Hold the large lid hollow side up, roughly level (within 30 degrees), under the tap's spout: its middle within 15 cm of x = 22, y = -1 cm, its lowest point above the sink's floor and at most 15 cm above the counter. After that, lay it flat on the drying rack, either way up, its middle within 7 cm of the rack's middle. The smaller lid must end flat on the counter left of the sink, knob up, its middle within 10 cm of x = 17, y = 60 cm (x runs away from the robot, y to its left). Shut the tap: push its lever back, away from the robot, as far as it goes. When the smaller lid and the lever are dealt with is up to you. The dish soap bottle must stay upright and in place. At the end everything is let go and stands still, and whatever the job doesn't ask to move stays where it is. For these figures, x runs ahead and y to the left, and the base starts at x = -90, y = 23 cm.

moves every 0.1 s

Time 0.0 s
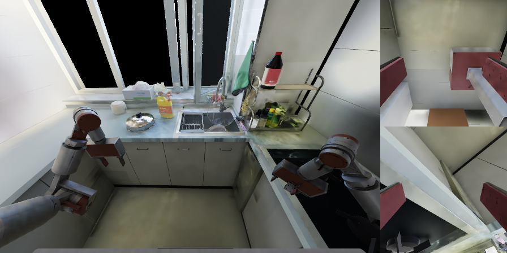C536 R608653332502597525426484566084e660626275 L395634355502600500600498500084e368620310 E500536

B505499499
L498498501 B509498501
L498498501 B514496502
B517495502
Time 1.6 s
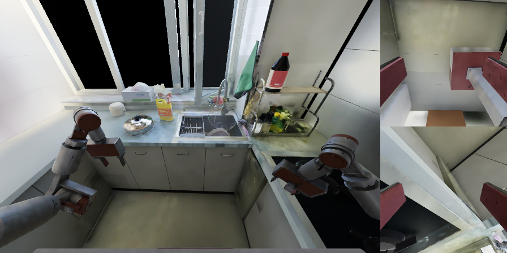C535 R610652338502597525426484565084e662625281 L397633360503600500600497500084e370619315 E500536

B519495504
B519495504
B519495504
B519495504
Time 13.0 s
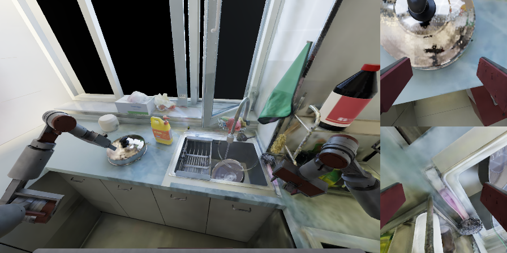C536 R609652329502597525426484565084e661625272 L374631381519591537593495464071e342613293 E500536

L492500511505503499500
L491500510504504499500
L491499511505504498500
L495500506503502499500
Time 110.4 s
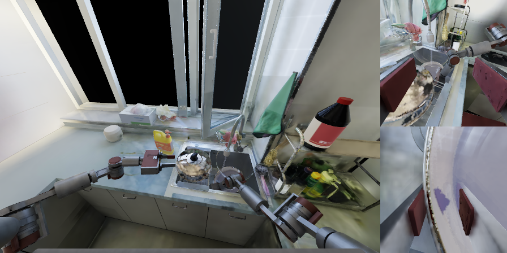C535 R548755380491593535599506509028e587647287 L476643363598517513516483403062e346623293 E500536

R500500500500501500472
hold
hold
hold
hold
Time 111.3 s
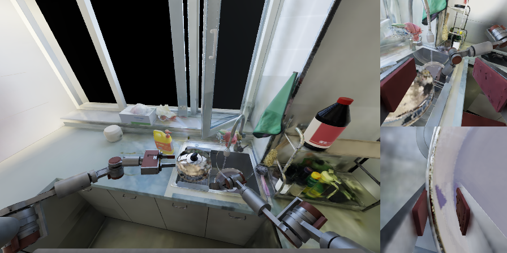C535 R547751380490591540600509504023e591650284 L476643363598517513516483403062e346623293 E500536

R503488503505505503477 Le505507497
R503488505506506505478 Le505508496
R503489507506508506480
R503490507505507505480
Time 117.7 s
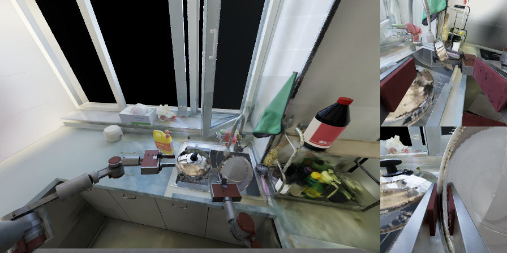C535 R543680366496512599600506504009e594663224 L476643363598517513516483403062e348627291 E500536

R499489490502496497493
R498488489502496498492
R500489490501497500495
R501490490501497499495e517499496
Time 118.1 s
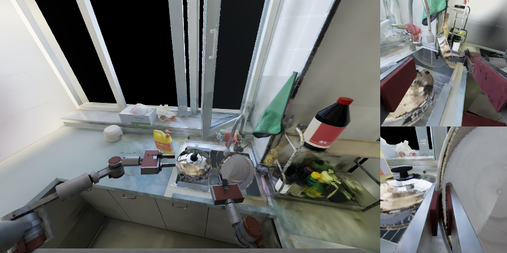C535 R542675361490510599599506509006e598663220 L476643363598517513516483403062e348627291 E500536

R501490491502497499495e517499497
R500491491502496499495
R499491489502495500495
R499490489502495499495
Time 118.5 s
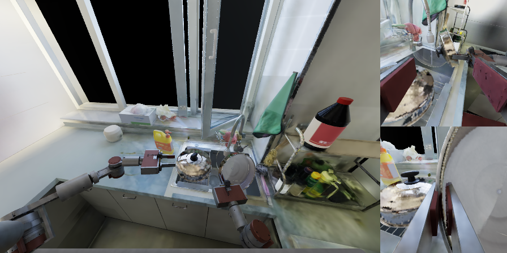C535 R542671357484507598599507515006e605663218 L476643363598517513516483403062e348627291 E500536

R499490489502495499495
R499491489502495499495
R499491489502496499495
R498491489502495500495
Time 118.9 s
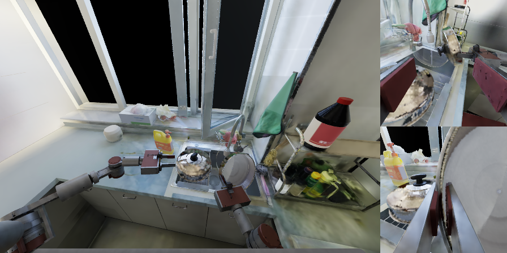C535 R541667353477504597597507522006e611662216 L476643363598517513516483403062e348627291 E500536

R497491489502494500495
R498491489503494500495
R497491489503494500495
R497492489503494499495
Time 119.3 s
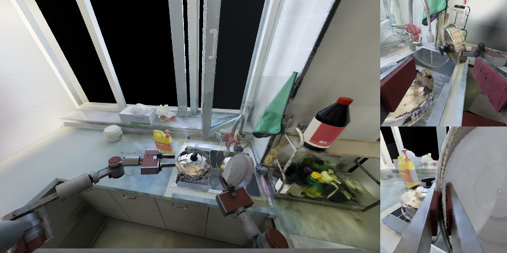C535 R540664348469501595595509531006e618660214 L476643363598517513516483403062e348627291 E500536

R498495493502496499495
R498495493502495499495 L501500500
R495493490503492500495 L502501499500501499500
R495493489504492501495 L502501499
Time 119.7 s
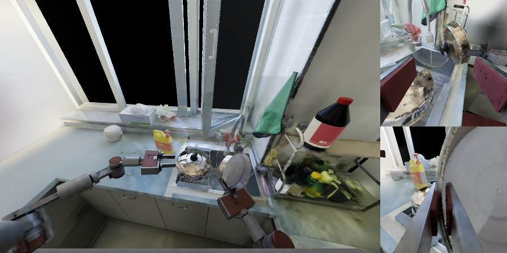C535 R538661344459497591591510541006e623659213 L476643363598516512515483403062e349628291 E500536

R495493488504492501495e503496489 L502501499500502499500
R497496492503495499495
R496495493503495499495 L503501498501502499508
R494493490504493500495 L505502497501503498508
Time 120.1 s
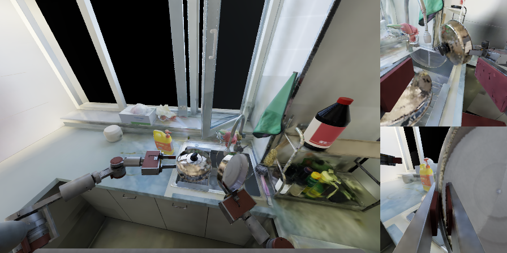C535 R537659341453493588587511548006e626658211 L477644363598515510512483402067e351629291 E500536

R495493489505492499495 L506502496501503497500
R494493488504491500495 L506502496501503497500
R498495494503495499495 L503502498
R498496493504495499495 L505502497501503498500
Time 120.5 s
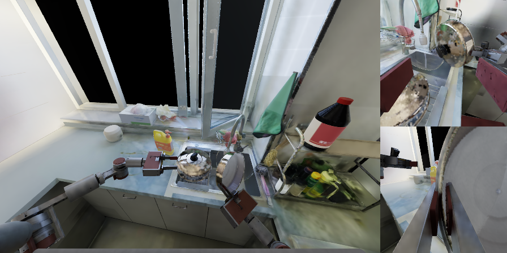C535 R535658336443489582581510558006e640655221 L479645361599511506508484402069e354631291 E500536

R495493489504493501495 L508503495502505496500
R495492488505492500495 L509504495502506495500
R495493488504492500495 L509504494502506496500
R497495494503495499495 L507502496501503498500
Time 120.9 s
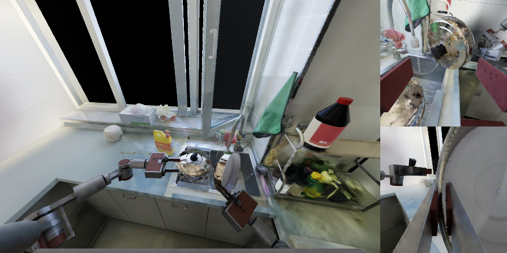C535 R532655331434484574573510567006e650651232 L482647359600505498498487401069e361635293 E500536

R497494494504495500495 L507502497501503497500
R495494489504492501495e509494511 L509504495502505495500
R495493489505492500495e508494509 L510504494502506495500
R494493488505492500495 L510504494502507496500
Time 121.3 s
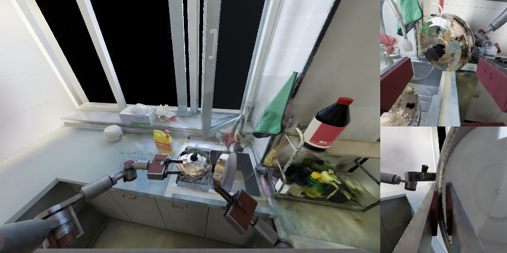C535 R531652328428480567566509574006e654648236 L485648357600500492492490401069e367637294 E500536

R496495493503495500495 L506502496501504497500
R497496493503496500495 L506501497501503497500
R496494490504494501495e505495509 L507503496502504497500
R496494491504493500495e504495509 L507503496502504497500
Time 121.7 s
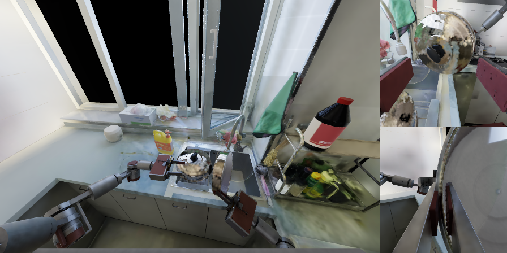C535 R529650323423476559559509581006e657646242 L488650355599495485485493401069e373637297 E500536

R496494491504494500495 L507502496502504497500
R496494492504495501495 L507502496501504497500
R497496494503497500495 L505501497501503498500
R498497495503497500495 L504501498501502498500
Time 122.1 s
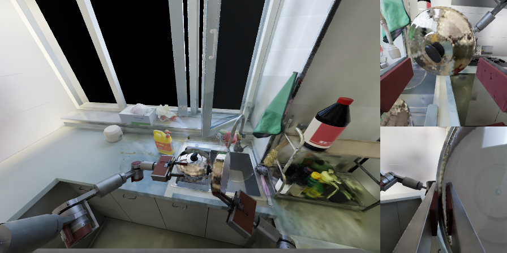C535 R528649320419473552553506585006e658645244 L491651354598491480479496402069e378637299 E500536

R497496495503496500495 L503501498
R498499495503496500495 L503504499500502499500
R498499495502496501495 L503504498
R498500496502496501495 L502503499501501499500
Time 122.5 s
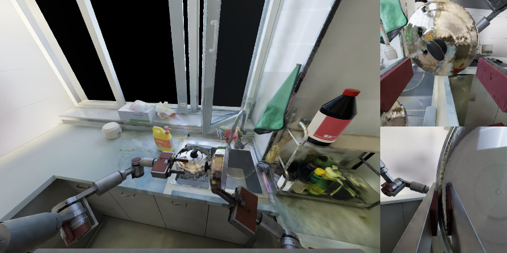C535 R523635318417471547548505588006e658638248 L489639353597490477477496403069e374632301 E500536

R499500496502497500495 L502503499
R499500496502497500495 L502503499501501499500
R498498497502497501495 L502501499
R499500498502498501495 L501503499500501499500e496508506
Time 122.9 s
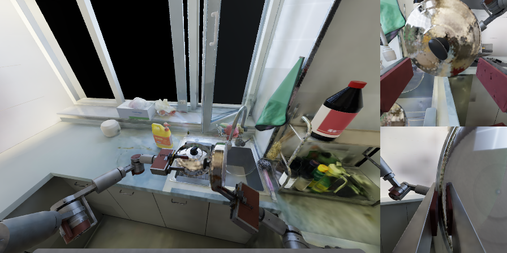C536 R525624315415470543544505590006e663633249 L492629351596489476476497403069e376628299 E500536

R499500497502498500495e501504501 L501503499e500500505
R499499497502498500495 L501500500500501500500
R499499498502498500495 L501501499
L501503500
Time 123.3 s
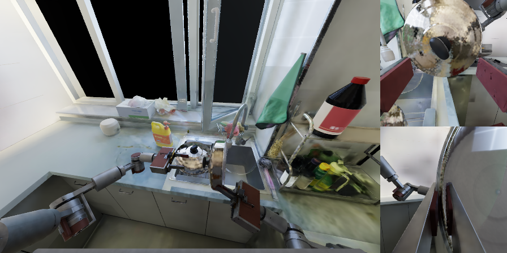C536 R523625317414469541542504591006e663637253 L491631354596488475474497403069e374631304 E500536

R500499498502499500495 L501501500501501499500
R499499498
R499499498502498501495 L501501499
R499498498502497501495e505513511 Le495515503
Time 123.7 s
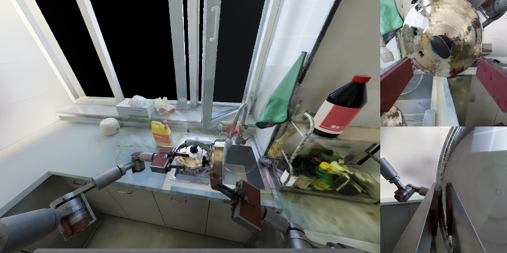C535 R522621317414468539540504592006e662635255 L490628354596488474474498403069e372630305 E500536

R500501498502498500495 L501503499
R499500498 L501500499501501499500
R499499498502498500495 L501496499
R499499497 L501496499
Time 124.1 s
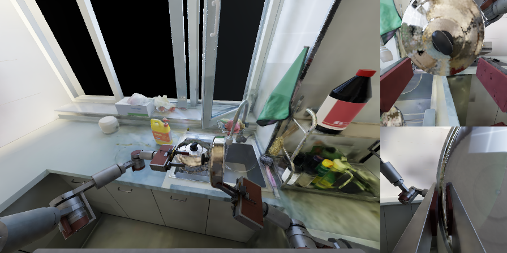C536 R524617316412467536537503593006e666634259 L492625353596487475474499403069e375629304 E500536

R499500498 L501499499500501499500
L501496499
L501495499
L501496500
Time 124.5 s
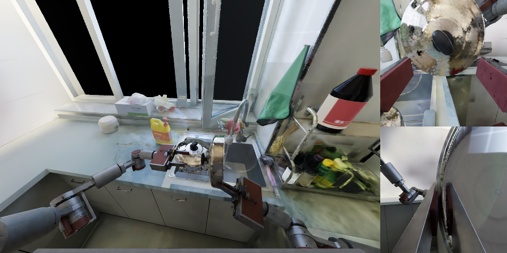C536 R524615315412467535536503593006e666633260 L493624353596486474474499404069e375629304 E500536

L500496500
L500497500
hold
hold
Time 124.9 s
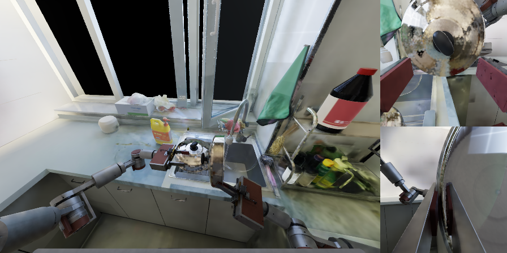C536 R524615315412467535536502593006e666633260 L493624353596486474474499404069e375628305 E500536

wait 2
L502500499498501501500
L504499499495501501500
L508497499491501502482
L511496497487502503482
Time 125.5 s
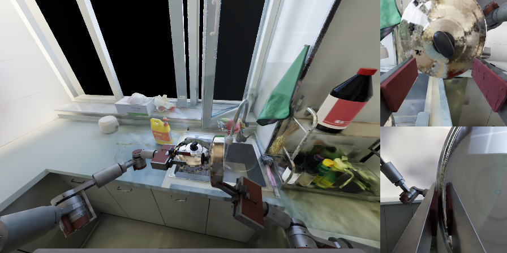C536 R524615315412467535536502593006e666633260 L494623353596486474472490404059e375628305 E500536

L512495497486502503493
L512496497485502503500
L508497498490501502500
L508497498491501503500
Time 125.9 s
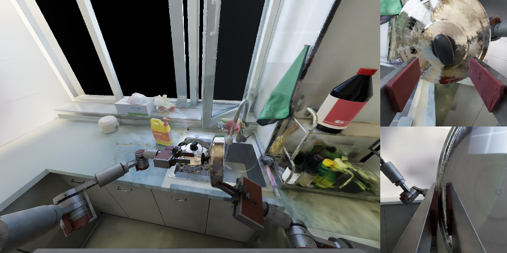C536 R524615315412467535536502593006e666633260 L499621352595485474471468410053e377627306 E500536

L511496497487502504500
L509496498490502502500e507504499
L508497498493501501500e509507497
L509497498493500501500
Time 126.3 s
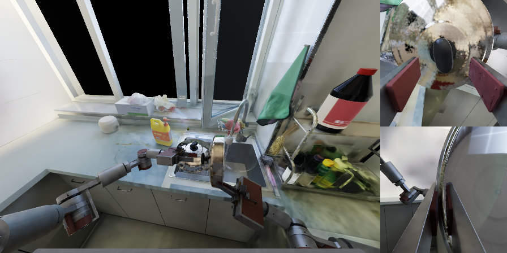C536 R524615315412467535537502593006e666633260 L503619351595484474470454417053e379628307 E500536

L510498498493501502500
L506499498496501501500
L505499498
L507499498499500500500
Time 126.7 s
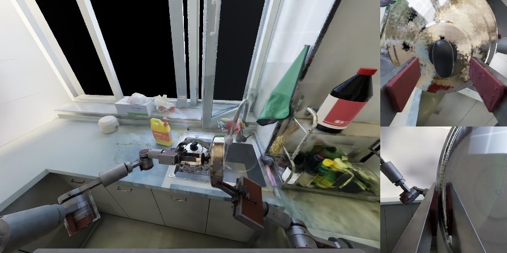C536 R524615315412467535537502593006e666633260 L506618350595484474470449419053e380628307 E500536

L507499498e509506497
L506499498e509507496
L506500499499500500500
L505500499
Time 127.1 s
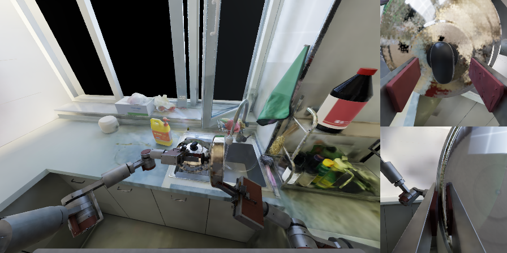C536 R524615315412467535537502593006e666633260 L509618349595484474470448420053e383630306 E500536

L505499499
L504500499
L504500499
L503500499
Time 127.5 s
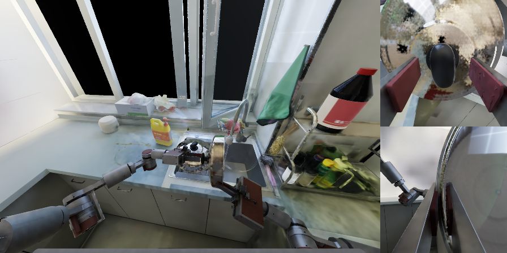C536 R524615315412467535537502593006e666633260 L511617349595484475470448420053e384630306 E500536

L503500499
L503500499e505505497
L503500499e506505497
L502500499
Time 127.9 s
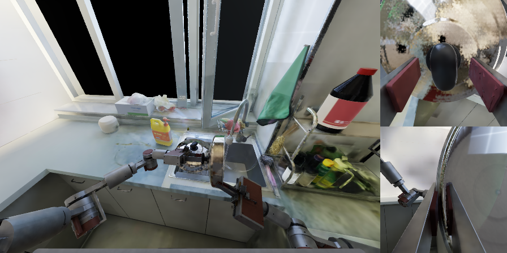C536 R524615315412467535537502593006e666633260 L512617349595484475470448420053e386631306 E500536

L502500499
L502500500
L502500500
L502500499
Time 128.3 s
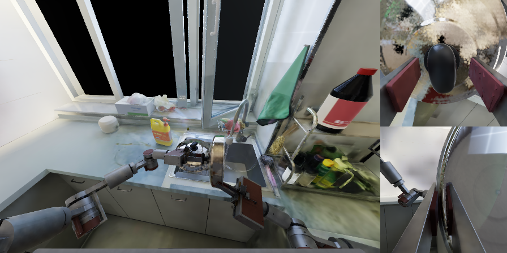C536 R524615315412467535537502593006e666633260 L513617348595484474470448420053e386631306 E500536

hold
L502500500
L503500500
L502500499
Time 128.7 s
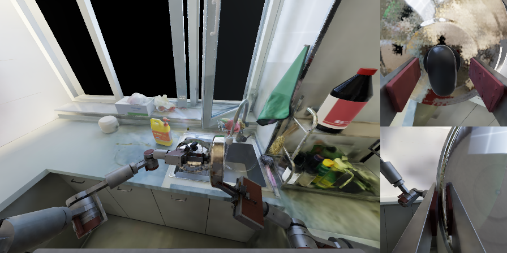C536 R524615315412467535537502593006e666633260 L514617348595484474470448420053e387631306 E500536

L502500499
hold
L501501500500500500460
L500501500500500500460
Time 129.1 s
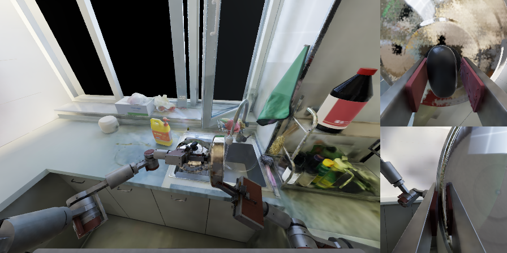C536 R524615315412467535537501593006e666633260 L514617348595484475470448420031e387631306 E500536

L500500500500500500466
L500500500500500500473
L500500500500500500473
L500501500500500500473
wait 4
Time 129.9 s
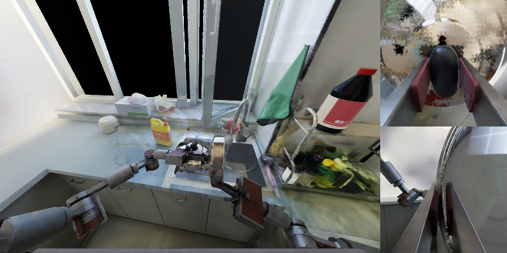C536 R524615315412467535537501593006e666633260 L514617348595484475470447420028e387631306 E500536

R500501500500500500523
R500500500500500500523
R500500500500500500510 L500500500500500500474
L500500500500500500475
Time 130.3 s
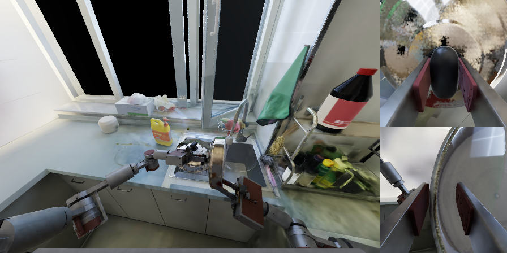C536 R524615315412467535537501593028e666633260 L515618348595485475470448420026e387631306 E500536

L500500500500500500475
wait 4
R504501499500501499514 L495500502500500502490
R507501498499502498514 L490499503501500504490
R509501498499502498500 L488499504502500505490
